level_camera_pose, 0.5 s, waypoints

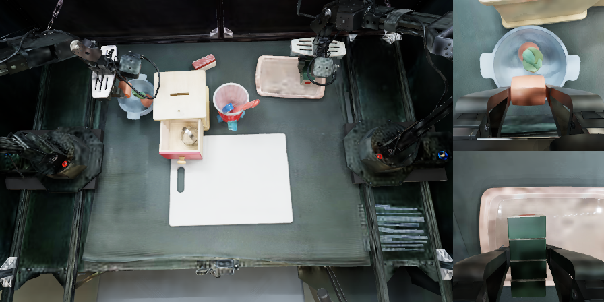R 250 738 456, -2 99 -15, -100 -1 8, 36. L -313 704 375, 20 98 0, -5 1 -100, 40. Camera 793, -1 97 25, 100 1 0
R562684364498599485400499508036 L422676344520598500495501400040

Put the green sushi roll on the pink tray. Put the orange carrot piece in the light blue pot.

R563692364498598483400500508025 L423689343518598498495499400029
